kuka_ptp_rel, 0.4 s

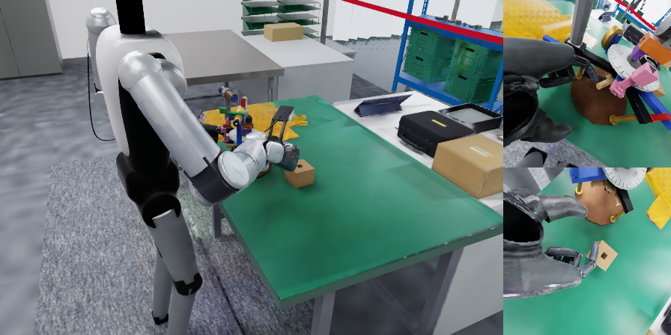R joints -29 -35 54 -93 -33 -18 27, 431 -162 152, 10 86 -50, 88 -32 -36, 46, tips 78 128 73, 41 140 146, 26 100 68, 2 107 72, -20 113 68. L joints -1 17 -43 -84 -20 17 -2, 302 80 71, 18 -81 -56, -94 3 -34, 87, tips 65 -101 112, 1 -162 154, -8 -97 68, -29 -99 69, -49 -97 67. Camera -161 -1176 768, 38 77 -51, 90 -44 0

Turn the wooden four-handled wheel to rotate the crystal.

R: PTP_REL {A1 0.12, A2 -9.45, A3 -0.89, A4 -4.37, A5 2.01, A6 5.67, A7 -5.98}
R: GRIP(50.3)
L: PTP_REL {A1 0.19, A2 -0.33, A3 -0.27, A4 0.75, A5 0.58, A6 -0.52, A7 -2.43}
L: GRIP(92.2)
